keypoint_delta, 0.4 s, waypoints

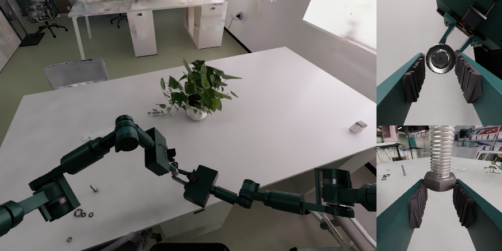R -52 739 364, -87 15 46, 47 -1 88, 31. L -70 657 368, 39 92 6, 17 0 -99, 36. Base. Camera 853, 0 75 66, 100 0 0

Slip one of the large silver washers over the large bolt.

R498498500515498527486498472 L503509501497500507499500495
